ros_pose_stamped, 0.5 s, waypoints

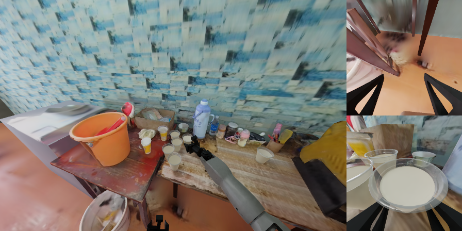R 769 -70 44, 86 46 -23, 48 -88 0, 67. L 376 162 -301, 79 10 -61, 1 -99 -14, 90. Base. Camera 148 60 657, 88 0 -48, 0 -100 0
right_pose: {position: {x: 0.7690, y: -0.0697, z: 0.0437}, orientation: {x: -0.760, y: -0.192, z: -0.602, w: 0.152}}
right_gripper: {position: 0.0674}
left_pose: {position: {x: 0.3757, y: 0.1617, z: -0.3012}, orientation: {x: -0.897, y: 0.024, z: -0.437, w: 0.066}}
left_gripper: {position: 0.0895}
base: {forward: 0.0000, left: 0.0000, turn_left: 0.000}

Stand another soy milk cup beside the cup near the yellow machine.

right_pose: {position: {x: 0.7622, y: -0.0805, z: 0.0533}, orientation: {x: -0.770, y: -0.193, z: -0.590, w: 0.150}}
right_gripper: {position: 0.0639}
left_pose: {position: {x: 0.3756, y: 0.1616, z: -0.3014}, orientation: {x: -0.897, y: 0.024, z: -0.437, w: 0.066}}
base: {forward: -0.0001, left: 0.0000, turn_left: 0.001}
